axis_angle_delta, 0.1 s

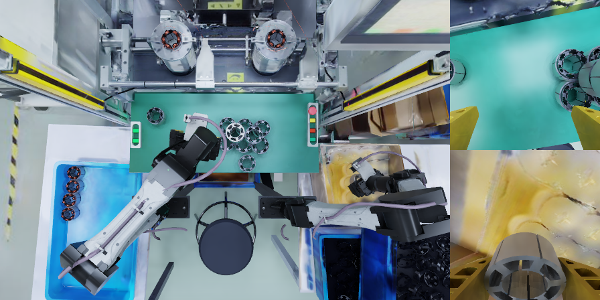R 85 -547 113, -3 5 -100, 54 -84 -6, 60. L 245 84 338, 49 -6 -87, -17 -98 -3, 93. Camera 169 -4 1078, 5 0 -100, 0 -100 0

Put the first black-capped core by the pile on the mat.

right position: 1.7 2.5 3.7; rotation: -0.96 0.03 0.27 1.5; gripper: 5.5
left position: 0.3 0.5 0.8; rotation: -0.50 0.05 -0.86 8.9; gripper: 9.4
